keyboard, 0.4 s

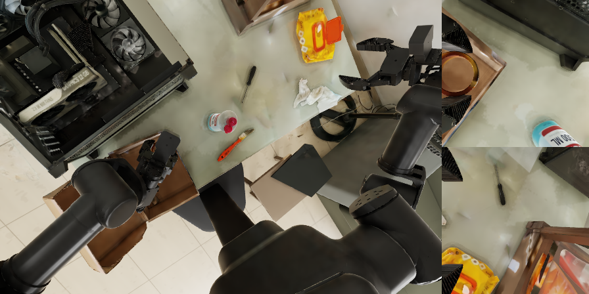R 538 608 190, -48 83 28, 52 1 86, 105. L -16 761 -80, 14 95 27, 88 0 -47, 58. Camera 870, 23 97 -10, 97 -24 0

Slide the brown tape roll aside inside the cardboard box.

L> d1 f70 s7 e1 x13
